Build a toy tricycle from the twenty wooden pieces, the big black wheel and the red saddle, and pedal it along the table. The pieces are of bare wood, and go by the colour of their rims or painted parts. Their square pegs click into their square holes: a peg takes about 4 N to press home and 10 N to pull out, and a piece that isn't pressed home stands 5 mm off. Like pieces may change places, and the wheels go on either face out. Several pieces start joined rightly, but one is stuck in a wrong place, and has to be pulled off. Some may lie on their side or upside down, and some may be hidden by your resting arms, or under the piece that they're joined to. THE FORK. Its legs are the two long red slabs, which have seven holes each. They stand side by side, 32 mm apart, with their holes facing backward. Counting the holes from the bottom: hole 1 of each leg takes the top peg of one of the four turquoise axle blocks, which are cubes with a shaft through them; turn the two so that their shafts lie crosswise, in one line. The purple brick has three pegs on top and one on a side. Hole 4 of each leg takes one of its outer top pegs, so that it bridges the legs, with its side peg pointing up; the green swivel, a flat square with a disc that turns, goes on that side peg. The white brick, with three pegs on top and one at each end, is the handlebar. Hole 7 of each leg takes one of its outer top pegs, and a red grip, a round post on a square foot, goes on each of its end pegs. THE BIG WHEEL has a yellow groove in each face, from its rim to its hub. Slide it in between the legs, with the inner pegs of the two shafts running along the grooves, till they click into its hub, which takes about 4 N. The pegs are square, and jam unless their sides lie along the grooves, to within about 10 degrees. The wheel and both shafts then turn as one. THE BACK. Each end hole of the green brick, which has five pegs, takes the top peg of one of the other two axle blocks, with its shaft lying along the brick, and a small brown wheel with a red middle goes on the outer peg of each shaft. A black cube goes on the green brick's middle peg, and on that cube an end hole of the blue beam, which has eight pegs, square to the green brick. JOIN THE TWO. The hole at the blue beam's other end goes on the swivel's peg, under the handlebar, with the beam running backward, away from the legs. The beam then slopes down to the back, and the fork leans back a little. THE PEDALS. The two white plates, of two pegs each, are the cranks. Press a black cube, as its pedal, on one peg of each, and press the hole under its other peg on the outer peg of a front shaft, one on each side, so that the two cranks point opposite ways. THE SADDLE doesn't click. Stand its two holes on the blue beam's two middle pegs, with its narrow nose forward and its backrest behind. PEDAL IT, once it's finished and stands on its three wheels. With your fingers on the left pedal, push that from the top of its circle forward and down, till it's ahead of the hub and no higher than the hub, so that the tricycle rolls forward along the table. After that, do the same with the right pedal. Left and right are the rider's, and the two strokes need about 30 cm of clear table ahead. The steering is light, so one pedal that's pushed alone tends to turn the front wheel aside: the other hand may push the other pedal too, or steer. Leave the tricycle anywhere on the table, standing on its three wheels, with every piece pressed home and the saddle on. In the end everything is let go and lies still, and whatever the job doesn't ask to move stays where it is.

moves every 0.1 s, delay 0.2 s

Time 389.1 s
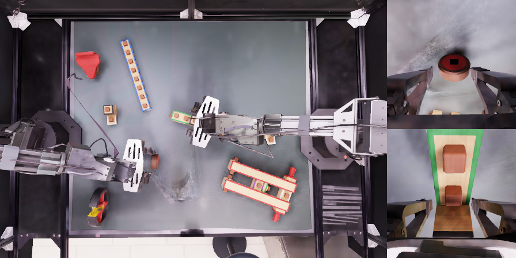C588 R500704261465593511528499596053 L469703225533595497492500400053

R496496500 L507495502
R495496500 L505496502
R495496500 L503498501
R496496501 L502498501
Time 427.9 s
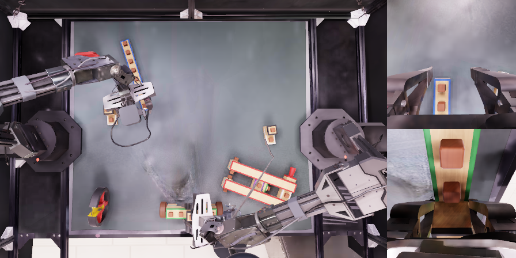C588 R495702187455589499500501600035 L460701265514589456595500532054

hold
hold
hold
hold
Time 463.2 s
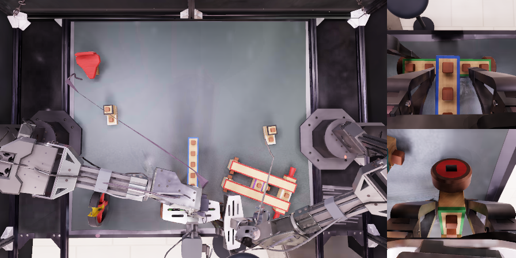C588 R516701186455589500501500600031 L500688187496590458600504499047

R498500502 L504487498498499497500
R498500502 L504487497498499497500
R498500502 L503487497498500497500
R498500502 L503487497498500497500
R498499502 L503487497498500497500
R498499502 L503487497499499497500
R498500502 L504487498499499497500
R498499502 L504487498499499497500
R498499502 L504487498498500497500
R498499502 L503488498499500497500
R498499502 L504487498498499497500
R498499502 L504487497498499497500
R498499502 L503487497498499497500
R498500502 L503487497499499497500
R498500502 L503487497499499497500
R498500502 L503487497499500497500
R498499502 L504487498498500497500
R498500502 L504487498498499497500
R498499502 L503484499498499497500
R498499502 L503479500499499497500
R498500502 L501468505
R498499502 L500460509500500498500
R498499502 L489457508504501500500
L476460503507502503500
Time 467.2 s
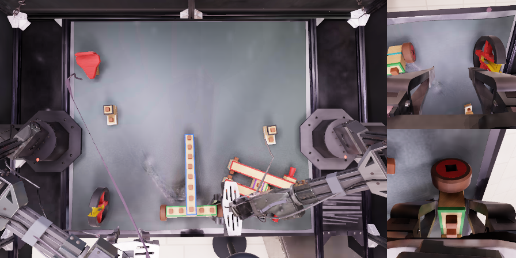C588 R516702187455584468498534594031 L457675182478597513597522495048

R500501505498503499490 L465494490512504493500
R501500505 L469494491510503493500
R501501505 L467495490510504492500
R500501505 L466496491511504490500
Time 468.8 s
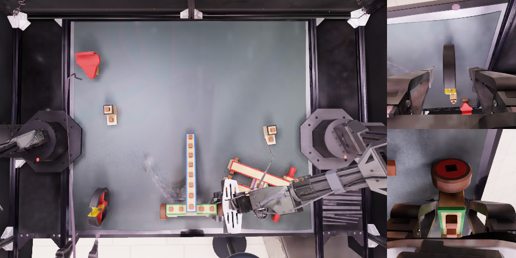C588 R516702187455582464499539592031 L425685173504587550599502488048

R500501503 L500510498
R501501503 L500510498
R500501503 L500507499
R501501503 L500504498
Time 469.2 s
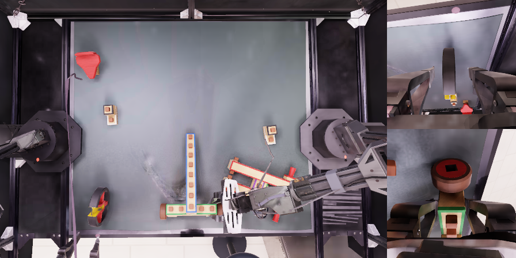C588 R516702188455582465499539592031 L425688173504587550599502488048

R500501503 L500502499
R501501503 L500502498
R500501503 L500502498
R500501503 L500502498
R500501503 L500502498
R500501503 L500501498
R501501503 L500501498
R500501503
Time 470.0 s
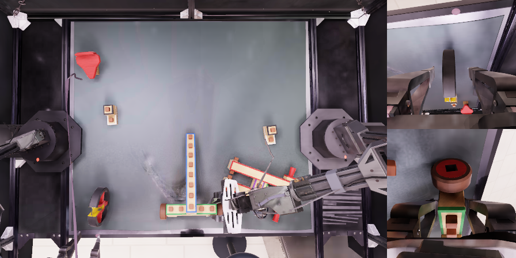C588 R516702188455582465499539592031 L425689173504586550599502488048

R501500502
R500501502
hold
hold
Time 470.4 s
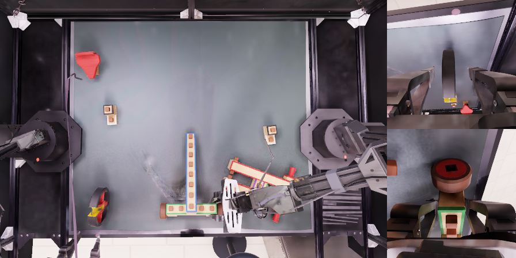C588 R516702188455582465499539592031 L425689173504586550599502488048

R501501501
hold
R500500501500501500517
R500500501500501500517
R500501501500501500515
hold
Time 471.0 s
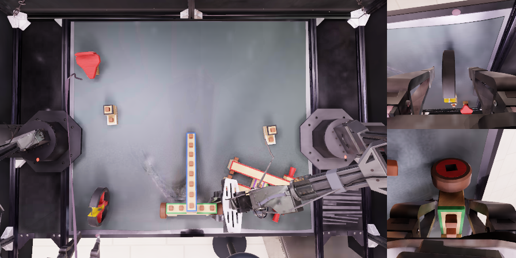C588 R516702188455582465500539592032 L425689173505586550599501488048

hold
R502501500
hold
hold
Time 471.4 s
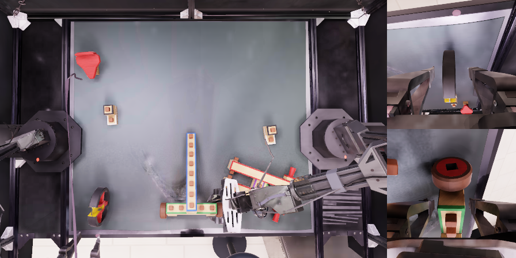C588 R516702188455582465500539592047 L425689173505586550599501488048

R503497501
R505493503
R510484507
R514478510
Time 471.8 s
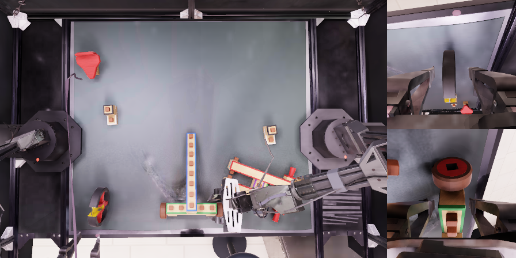C588 R516701188454582465501539592047 L425689173505586550599501488048

R514471510
R512469510
R514472510502500497500
R516474512503500494500
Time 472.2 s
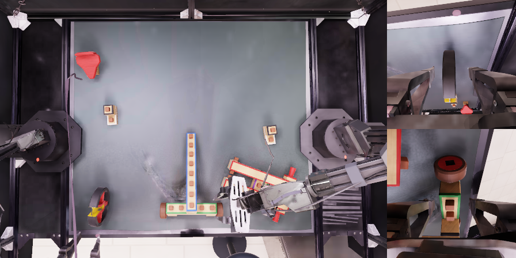C588 R520692191454582465500540592047 L425689173505586550599501488048

R524485516505502491500
R529492519507504489500
R523498515506503491500
R527503516508503491500
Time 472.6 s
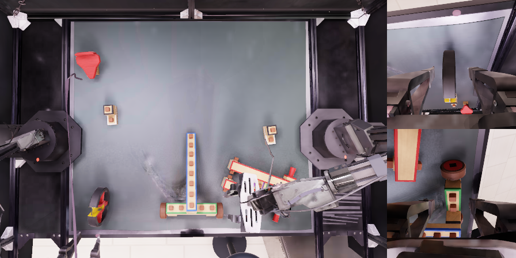C588 R527684196460586469506536593047 L425689173505586550599501488048

R532505518510505490500
R529505514509504491500
R530505515510504492500
R533505519511506493500
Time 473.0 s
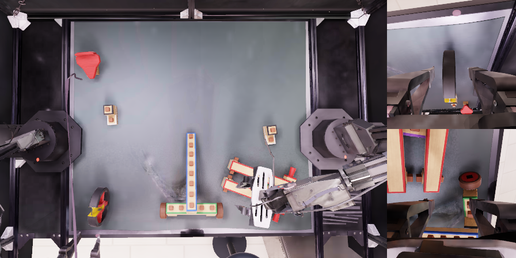C588 R535683203466591478515528595047 L425689173505586550599501488048

R529504516510505494500
R529506516511506495500
R528507516512506495500
R527507515511505496500
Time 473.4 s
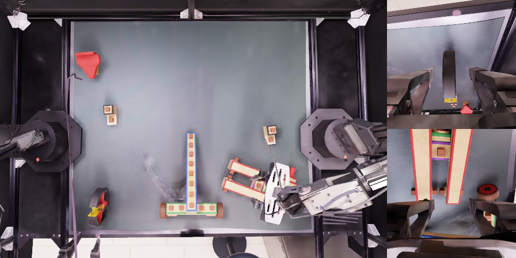C588 R546683209472596492525515595047 L425689173505586550599501488048

R519512511509503497500
R513516507506502498500
R510518505505501498500
R508517503504501498500
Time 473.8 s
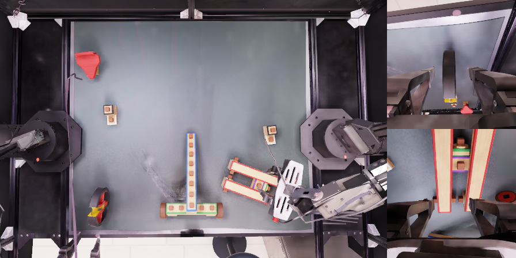C588 R554685214474597504533505594047 L425689173505586550599501488048

R506515502504500498500
R504514501503499498500
R503515500503499498500
R502515500
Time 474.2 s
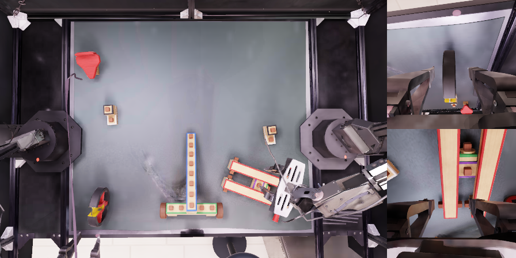C588 R556688216474596507535503594047 L425689173505586550599501488048

R502515500
R502512500
R502509500
R502507500
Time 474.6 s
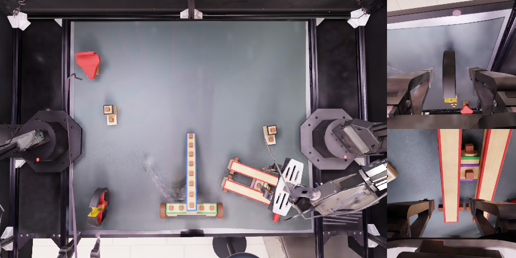C588 R556691216474596507535502594047 L425689173505586550599501488048

R502506500
R502506500
R502506500
R502507500
R502505500
R502503500
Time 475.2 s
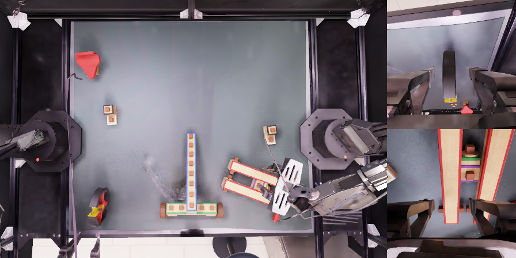C588 R556692216475596508535501594047 L425689173505586550599501488048

R501502499
R501502499
R501502499
R501502500
R501502500
R501502500
R501502500
R501502500
hold
R501502500
R501502500
R501502500
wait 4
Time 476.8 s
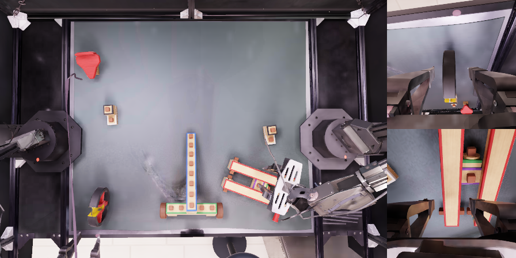C588 R556693216476597509535500594047 L425689173505586550599501488048

hold
R500502500 L500502501
R499503500 L500503502
R498505500 L500505503
R497506500 L500507506
R497507501 L500508507
R497507502 L500509507
R497508502 L500509507
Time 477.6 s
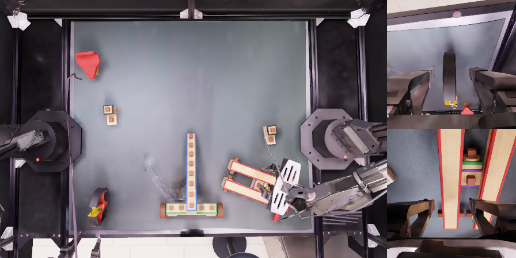C588 R556695215476597509534500594047 L425690173505587549599501488048

R496508502 L500509508
R497506503 L501507507
R497505503 L501507507
R497506503 L501508508
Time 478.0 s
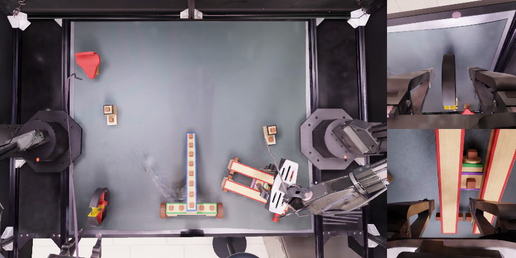C588 R555698215476597509533500594047 L425693174506587549599501487048

R496508503 L502509509501498500500
R497506504 L502507508
R497506504 L503507508
R497507503 L502508508
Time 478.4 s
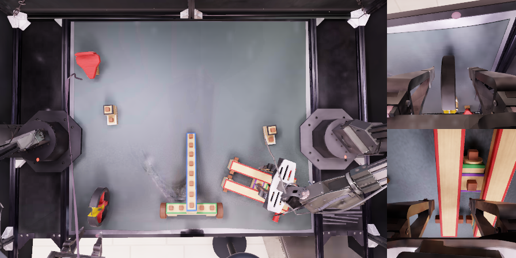C588 R555700215476597509533500594047 L425694174506587549599501487048

R496508503 L502510509
R497505503 L502508509
R497505503 L502508509
R497506504 L502508509
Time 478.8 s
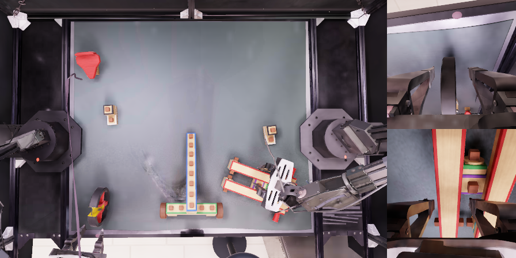C588 R554702215476597509533500594047 L425696176506587549599500487048

R496507504 L501509509
R497506504 L502508508
R497505504 L502507508
R498503503 L501505508
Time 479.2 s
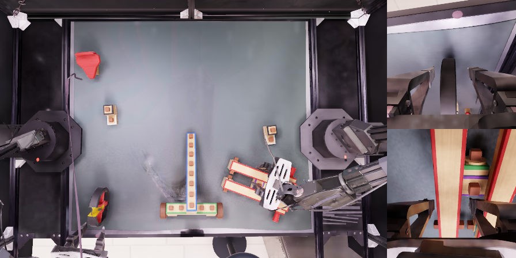C588 R554704216476597509533500594047 L425698177506587549599500487048

R498501503 L501504507
R499500503 L501503506
R499500503 L501503506
R499500503 L501503505
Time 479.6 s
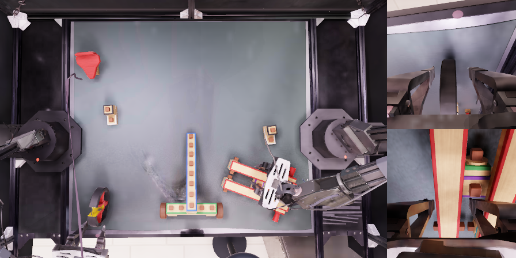C588 R553705216476597509533500594047 L425699177506587549599500487048

R499500502 L501503506
R499499502 L501503506
R499499503 L501502506
R499499502 L501502506
R499499502 L502502505
R499500502 L501502506
R499499502 L501502506
R499500502 L501502506
R499499502 L501502506
R499499502 L501502506
R499499502 L502502504
R499499502 L501501502
R499499502
R498499502
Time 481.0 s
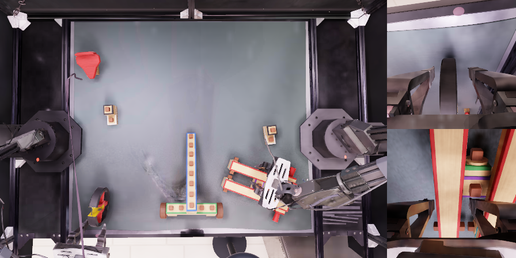C588 R553705216476597509533500594047 L426700178505587550599501489048

R499500502
hold
hold
hold
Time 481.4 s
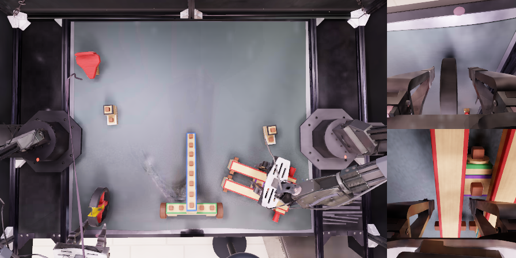C588 R553705216476597509534500594047 L426700178505587550599501489048

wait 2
R500499500500500501460 L500501500500499500460
R499499500500500501460 L500500500500499500460
R499499499499500500467 L500500500499499500466
R499499499499500500470 L500499500499500500478
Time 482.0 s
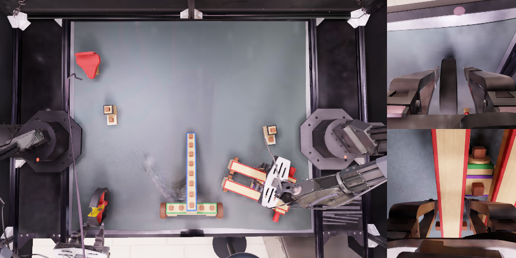C588 R553706217476597509534500594032 L426700179505586550599501489028

R499499499500500501470 L500500500500500500478
R499499499500500501470 L500499500499500500478
hold
R499499498
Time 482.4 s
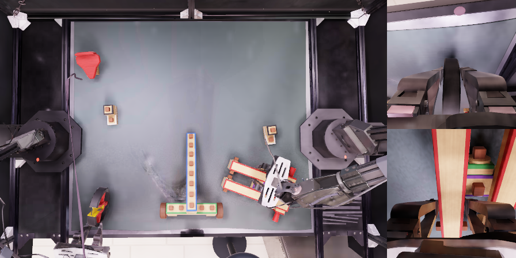C588 R553706217476597509535500594031 L426700179505586550599501489023

R499499498
R499499498
R499499498
hold
R499499498
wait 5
R500493500 L500495500
R501487500 L500490500
R500471500 L503478504
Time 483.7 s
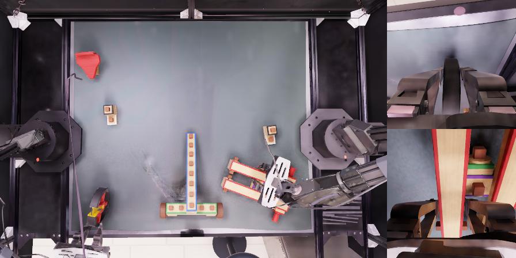C588 R553705217475596509535500594031 L426700179505586550599501489023

R499457499 L507469508499501500490
R498452498 L518471516498503500490
R498453498 L525479523498504499490
R499461498 L525486524498504499490
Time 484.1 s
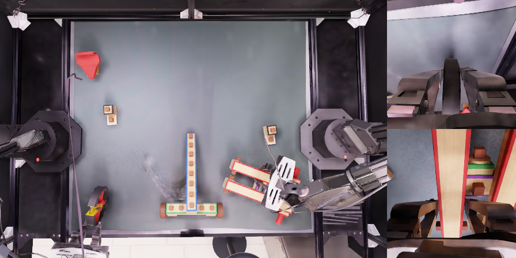C588 R553696217475596510535500594031 L427695181504586551599502489023

R500463499 L525491527498504499490
R500463498 L526494528498505499490
R499462498 L528496530498505499490
R499472498 L520497521499503499490
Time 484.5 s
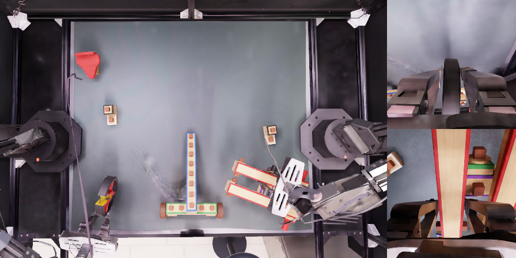C588 R553683217475596510535500594031 L435692190506586551599502485023

R499472498 L520497522499504499490
R499468498 L522497524499505499490
R499462498 L528496530498505499490
R499472498 L521496522498503499490
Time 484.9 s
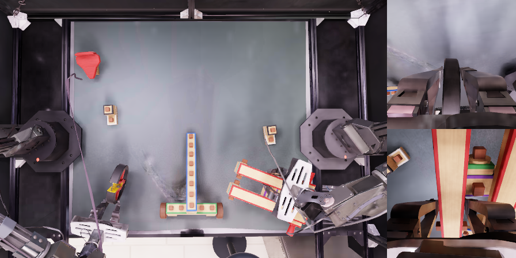C588 R554673217475596510535500593031 L442692199508586550598502481023

R498472499498500499490 L520496522499503498490
R497468502497500499490 L522497523499505499490
R497462504496502499490 L527498529499506499490
R496472504497502500490 L521497522499503499490
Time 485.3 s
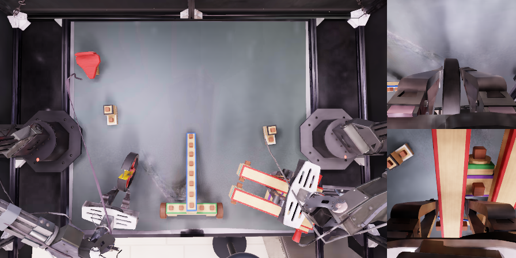C588 R554663217476597509535500594031 L450692208510586549597502477023

R495478507495504499490 L521496522499504498490
R493480510493505497490 L522497524499505499490
R492477514491507497490 L527497530499505499490
R493482510493506498490 L521497522499503498490
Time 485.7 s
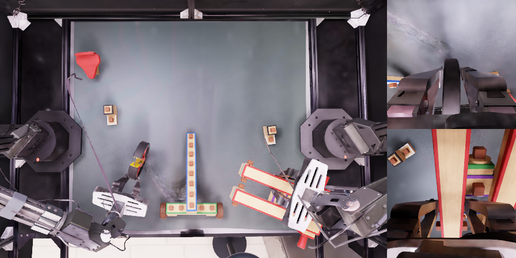C588 R553655219477597505538504593031 L457693217512586549596502473023

R493489510492506498490 L520497522500504498490
R493493511491506497490 L523497523500505499490
R491495515489508496490 L528497530500505499490
R492495511492506497490 L522497522499503499490
